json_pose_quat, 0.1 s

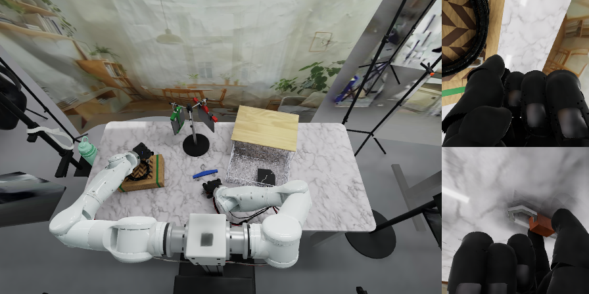R 335 40 13, -20 52 -83, -98 -13 15, 23, tips 2 -127 192, 19 -149 187, 11 -119 113, 15 -111 103, 21 -115 96. L 493 403 141, 16 34 -93, 91 -42 0, 2, tips -14 150 193, -13 148 193, -11 118 119, -7 115 105, 2 117 92. Camera -141 -50 1289, 52 2 -85, 2 -100 -1
{"right": {"position": [0.335, 0.040, 0.013], "rotation": [0.131, -0.706, 0.646, 0.260], "gripper": 0.023, "thumb": [0.002, -0.127, 0.192], "index": [0.019, -0.149, 0.187], "middle": [0.011, -0.119, 0.113], "ring": [0.015, -0.111, 0.103], "little": [0.021, -0.115, 0.096]}, "left": {"position": [0.493, 0.403, 0.141], "rotation": [0.101, -0.828, -0.528, -0.161], "gripper": 0.002, "thumb": [-0.014, 0.150, 0.193], "index": [-0.013, 0.148, 0.193], "middle": [-0.011, 0.118, 0.119], "ring": [-0.007, 0.115, 0.105], "little": [0.002, 0.117, 0.092]}}

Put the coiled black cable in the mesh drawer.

{"right": {"position": [0.342, 0.036, 0.041], "rotation": [0.170, -0.686, 0.659, 0.257], "gripper": 0.032, "thumb": [0.001, -0.125, 0.193], "index": [0.018, -0.151, 0.189]}, "left": {"position": [0.487, 0.404, 0.124], "rotation": [0.105, -0.829, -0.527, -0.157], "gripper": 0.032, "thumb": [-0.024, 0.142, 0.198], "index": [-0.019, 0.160, 0.199]}}
